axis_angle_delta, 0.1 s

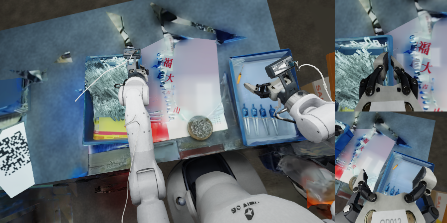R 454 -237 236, 81 14 -57, 15 -99 -2, 126. L 704 174 81, 71 -13 -69, -29 -95 -12, 4. Camera 347 83 896, 14 4 -99, -32 -94 -9

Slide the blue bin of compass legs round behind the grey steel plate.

left position: 0.0 -2.5 0.7; rotation: -0.57 -0.50 -0.65 1.8; gripper: 0.0
